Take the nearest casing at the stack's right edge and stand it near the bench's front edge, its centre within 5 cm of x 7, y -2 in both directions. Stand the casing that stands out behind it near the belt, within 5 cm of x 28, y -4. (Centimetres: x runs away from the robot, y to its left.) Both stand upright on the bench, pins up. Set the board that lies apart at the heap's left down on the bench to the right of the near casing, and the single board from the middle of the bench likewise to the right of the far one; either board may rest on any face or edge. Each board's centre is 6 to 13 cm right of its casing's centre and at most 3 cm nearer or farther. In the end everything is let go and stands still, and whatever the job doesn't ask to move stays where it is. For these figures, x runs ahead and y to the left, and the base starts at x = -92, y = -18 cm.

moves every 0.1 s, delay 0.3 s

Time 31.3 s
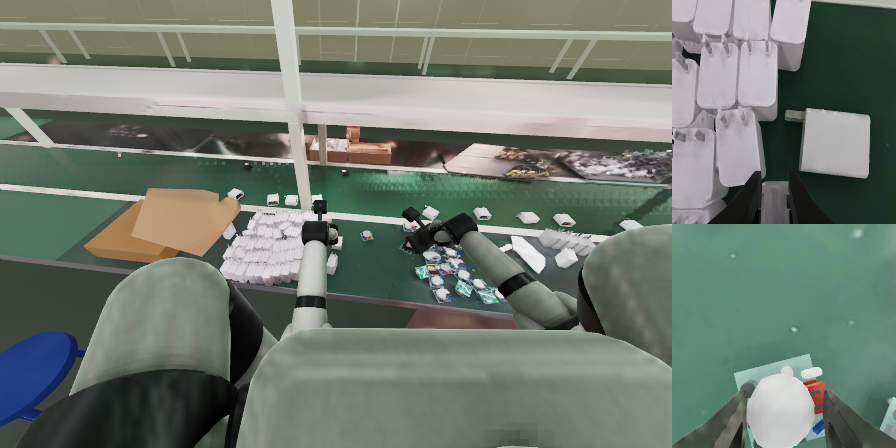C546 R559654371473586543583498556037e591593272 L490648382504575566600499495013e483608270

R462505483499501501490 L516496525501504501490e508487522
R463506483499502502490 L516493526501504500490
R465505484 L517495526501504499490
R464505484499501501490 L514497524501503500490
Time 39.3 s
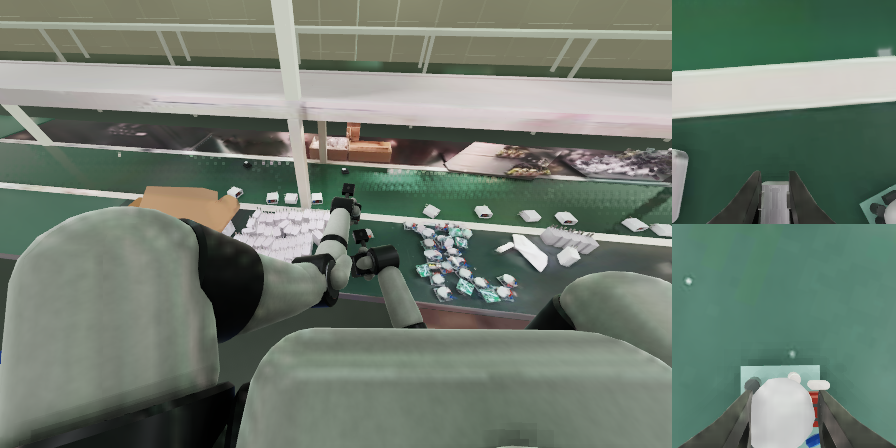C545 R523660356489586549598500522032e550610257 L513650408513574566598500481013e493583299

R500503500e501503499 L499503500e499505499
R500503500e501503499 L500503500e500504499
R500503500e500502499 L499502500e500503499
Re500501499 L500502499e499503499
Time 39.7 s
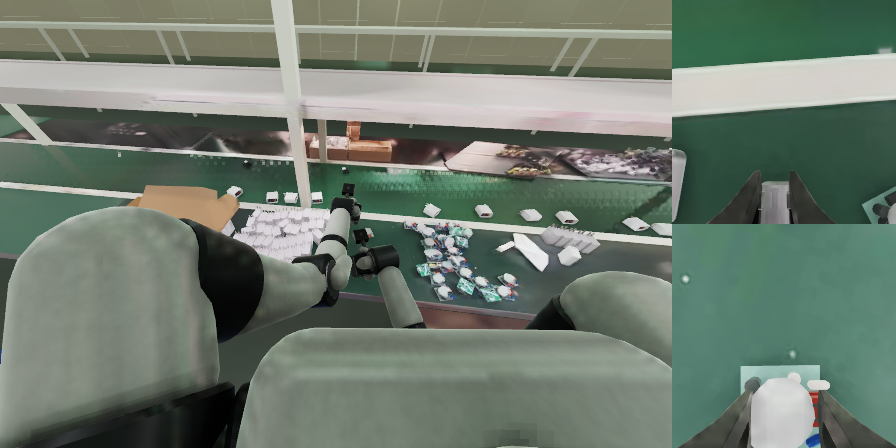C546 R522660356489586549598500522032e549610257 L513650408513574566598500480013e492584298

Re501500499 Le499502499
Re501500499 Le500502499
L499502499
hold
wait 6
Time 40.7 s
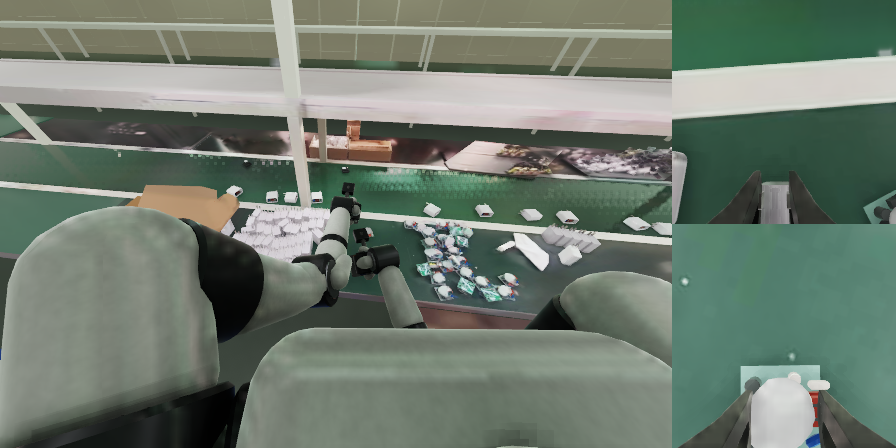C546 R522659356489586550598500522032e549610257 L512649408513574566598500480013e492583298

hold
R500501499500500500519 L500501500500501499521
R500501499500500500519 L501501500500501500521
R500501500500500500518 L500501500500500500518
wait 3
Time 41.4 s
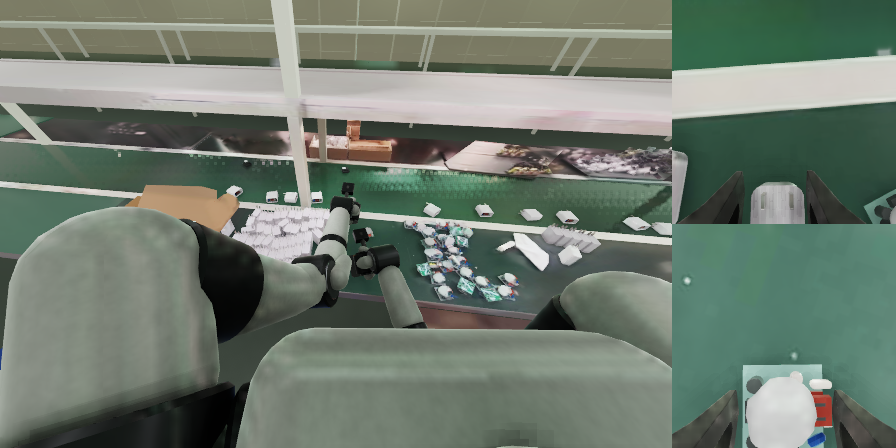C546 R522659356489586549598501522049e549610257 L512649408514574566598499480032e492584298

hold
R501495500 L500496499
R501491499 L500491499
R501479498503500500500 L499480495
R501470496504500500500 L498474489
R502469493507500501500 L496475482
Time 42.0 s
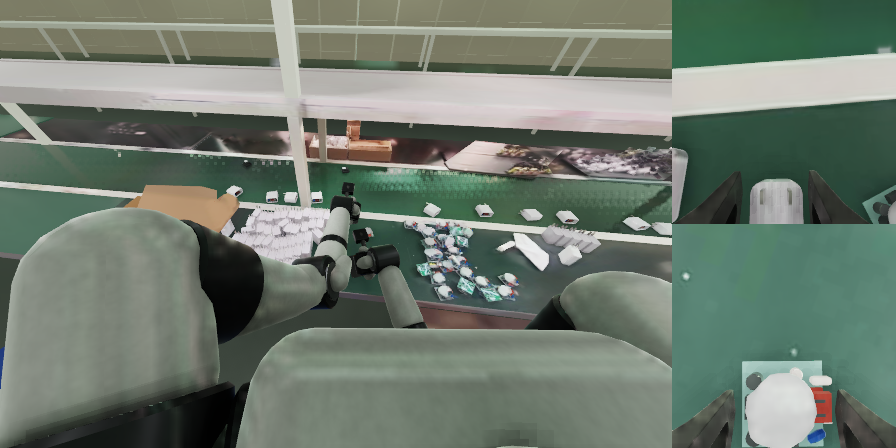C546 R522658355489587549598501522050e549610256 L512647408514574566598500480032e492586296

R502472491510500502500 L494481476
R502483491508500502500 L495491479
R502491494505501501500e499503484 L498497486
R501495498503501500500e496502492 L501500493
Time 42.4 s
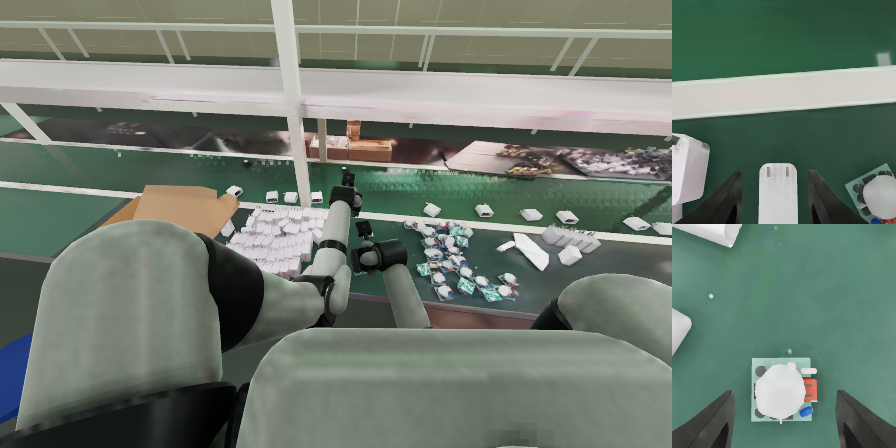C546 R523646353487581557598500522050e550611253 L511635402513573567598501481032e491591291

R498497499 L502501498
R498498502 L502502499
R499498502 L502502499
R499498502 L502502499
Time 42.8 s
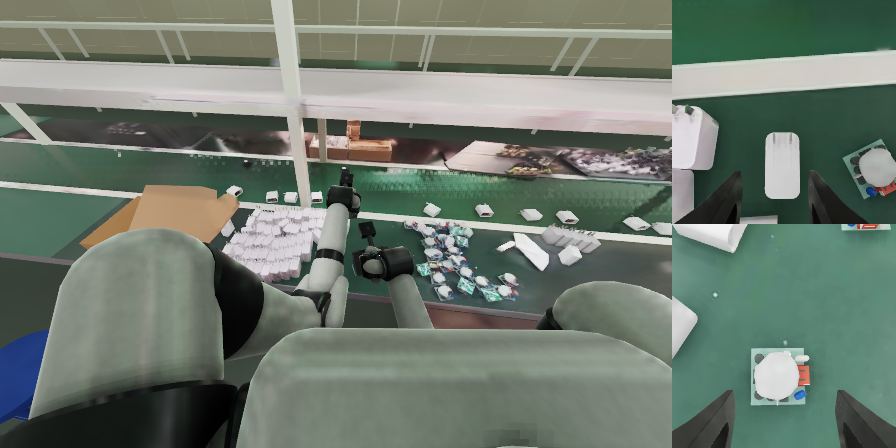C546 R523644351488580559598500521050e551611248 L510633399513574566598500481032e490595287

R499498502 L502501499
R499498502 L503501500
R499498502 L502501500
R499498501 L502501500
hold
L502501500
L502501500
hold
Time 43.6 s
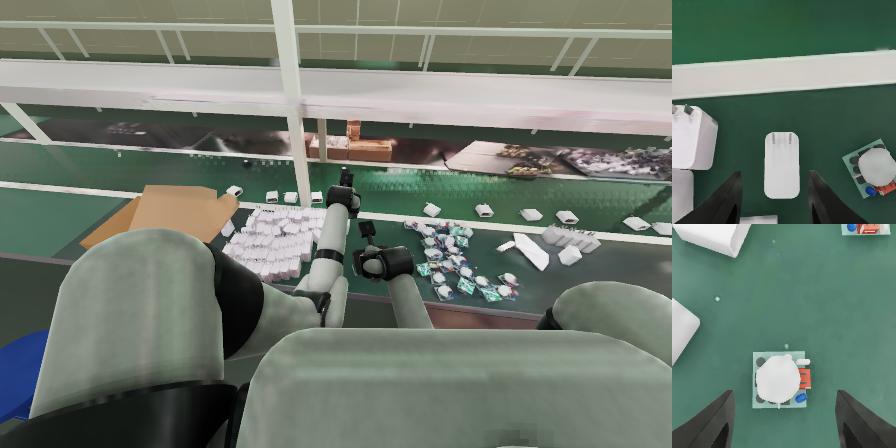C546 R523643352487579560598500521050e550611248 L510633399513574566598500481032e490595287

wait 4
L497504497499498500500
L494507493497496500500
L485515485493491501500
L479518480490487501500
L475520478488484501500
L476521478488484501500
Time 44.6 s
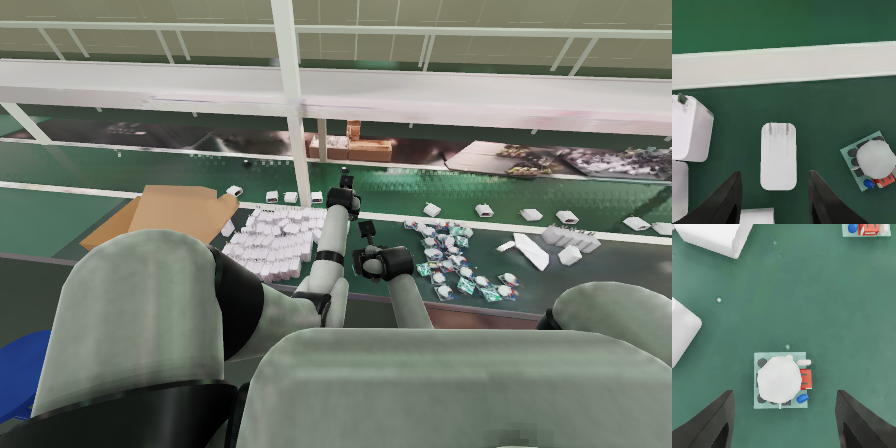C546 R523643352487579560598500521050e550611248 L509636396511577563599499484032e491595286

L483525484492489501500
L488528489496494501500
L490527491497496502500e508502496
L488520494498497502500e506502497
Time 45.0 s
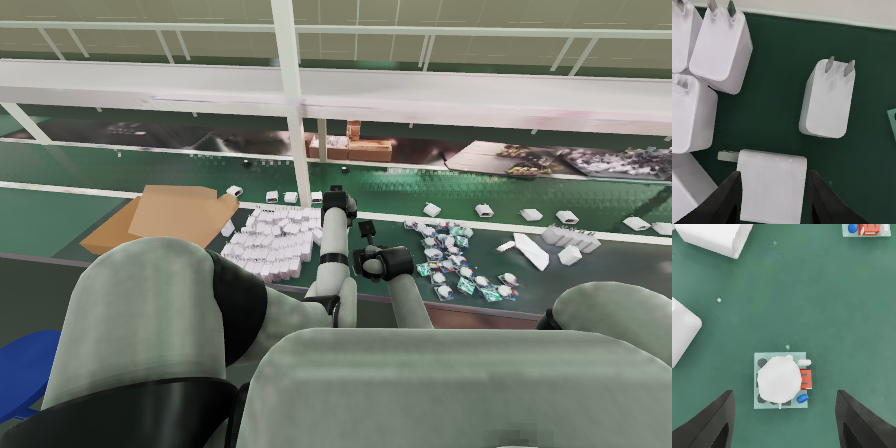C546 R523643352487579560598500521050e550611248 L501644389501585553600498502032e496596284

L492513498
L491508496
L489504493
L491503494
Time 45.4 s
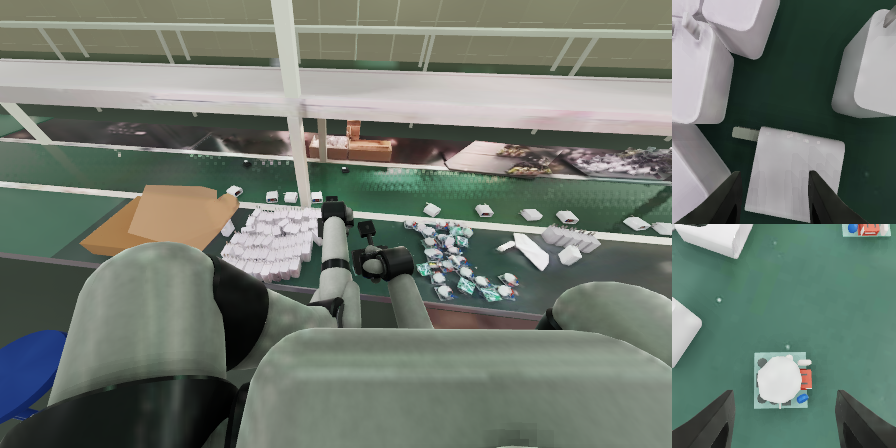C546 R523643352487579560598500521050e550611248 L498652386498586551600499505032e497596283

L493503494
L494503494
L494503494
L494503494
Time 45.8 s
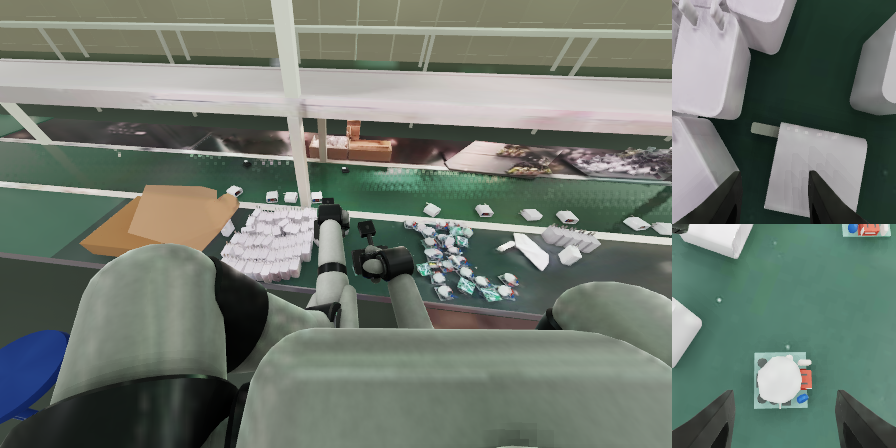C546 R523643352487579560598500521050e550611248 L495652385498586551600499506032e496598281

L493503494
L493503495
L495503496
L496503496
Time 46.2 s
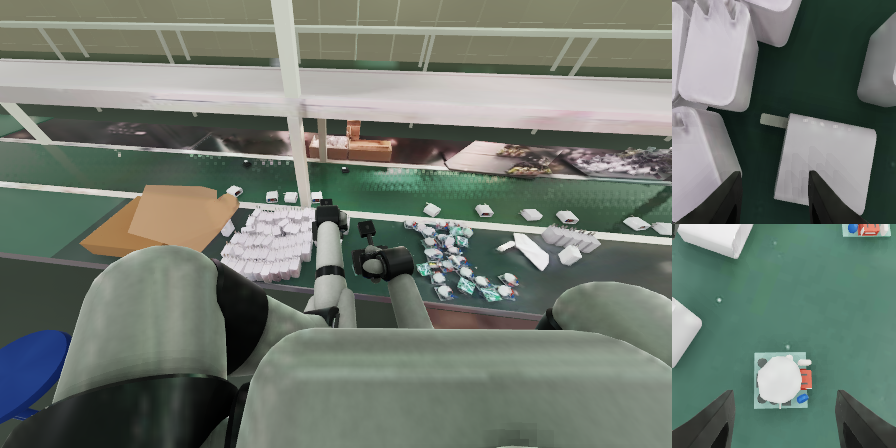C546 R523643352487579560598500521050e550611248 L492652383497586551600499506032e495599280

L497502497
L498503497
L499502498
L499502498
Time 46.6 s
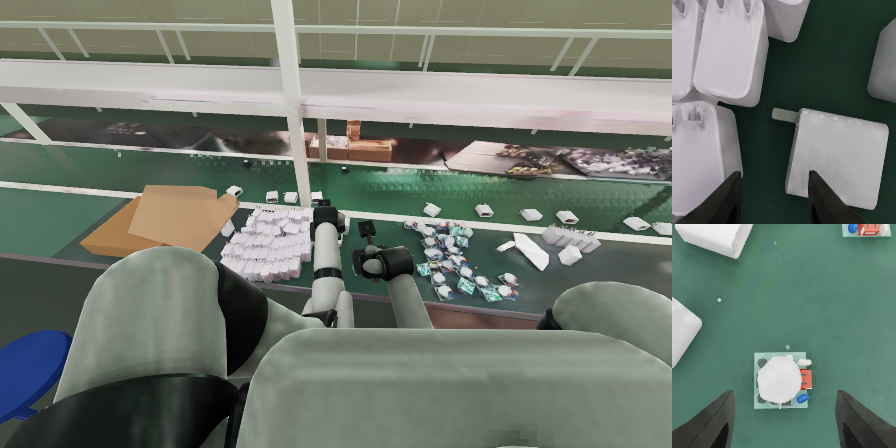C546 R523643352487579560598500521050e550611248 L492653383497586551600499506032e495600279

L498502499
L498502499
L498502499
L498502499
L498501499
L499501499
L499501499
L498501499
L498501499
hold
hold
L499502499
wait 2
L502495500
L504488500
L504472499
L502460499
L499465500
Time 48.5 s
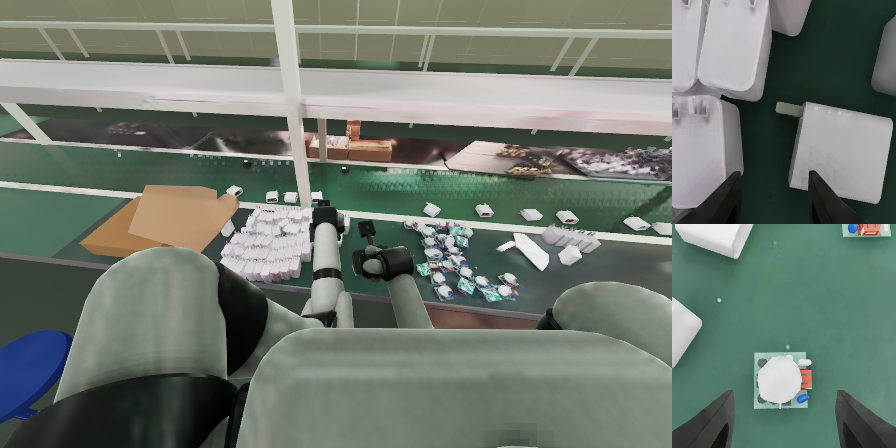C546 R523643352487579560598500521050e550611248 L492651382498587550600499506032e495600279

L498476501
L498489500
L499495501
L499498501
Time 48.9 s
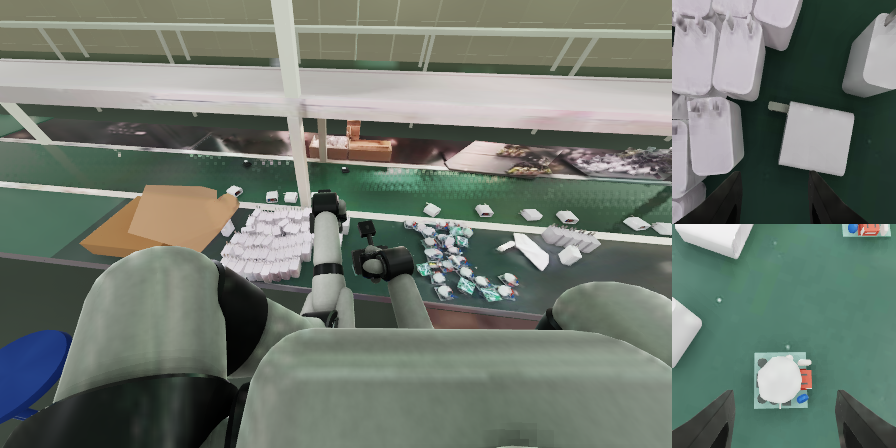C546 R523643352487579560598500521050e550611248 L493639381499586550600498506032e495599280

L499498501
L499498501
L498498501
hold
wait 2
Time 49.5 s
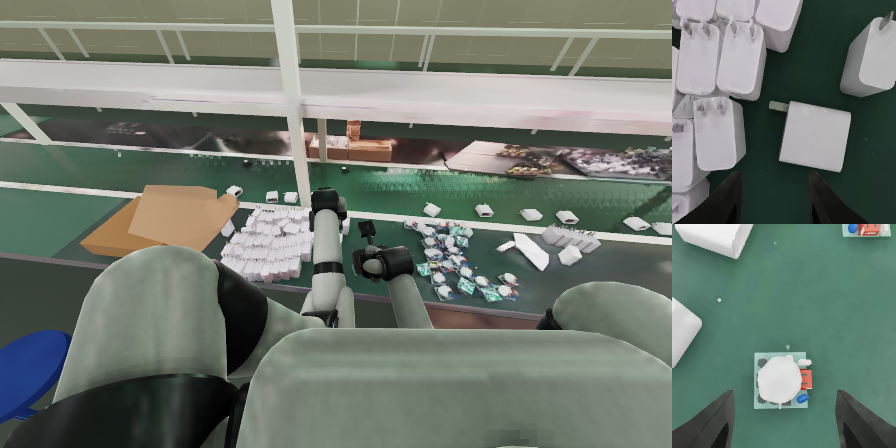C546 R523643352487579560598500521050e550611248 L493638381498587550600499506033e495599280

hold
hold
hold
hold
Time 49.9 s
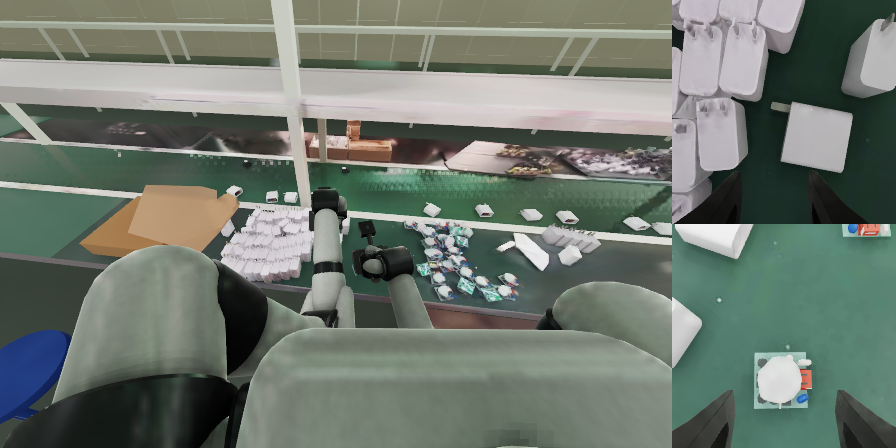C546 R523643352487579560598500521050e550611248 L492638381498586550600499506033e495599280

hold
hold
hold
hold
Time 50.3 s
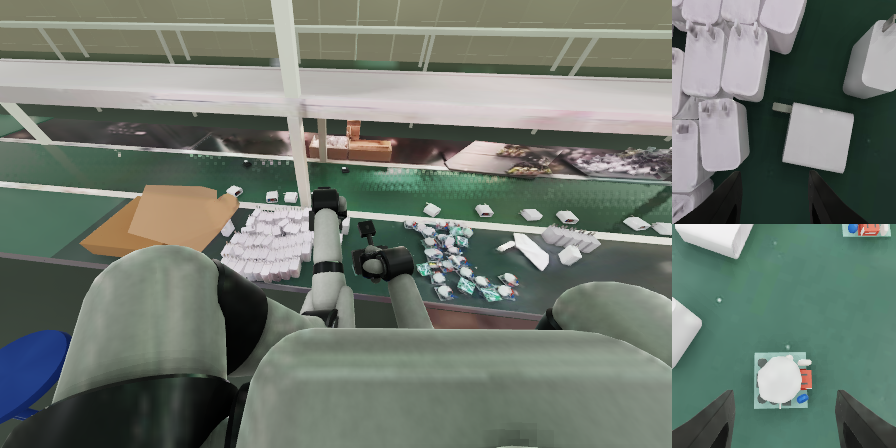C546 R523643352487579560598500521050e550611248 L492638381497586550600499506033e495599280

hold
hold
hold
hold
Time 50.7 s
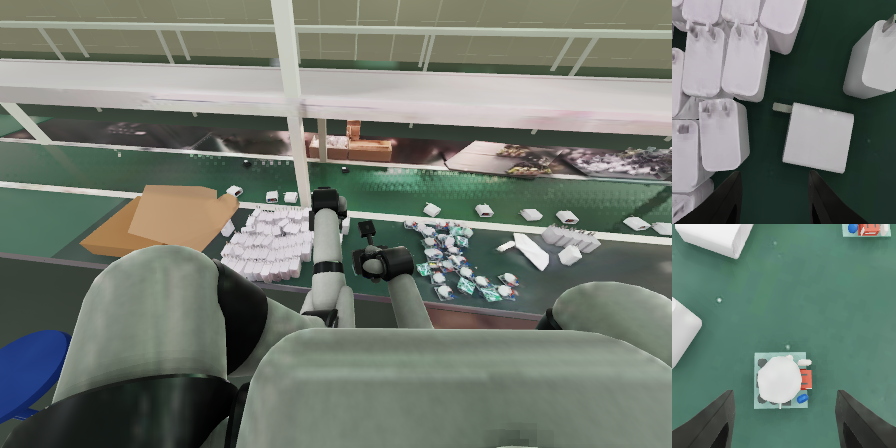C546 R523643352487579560598500521050e550611248 L492638381497586550600499506033e495599280

done
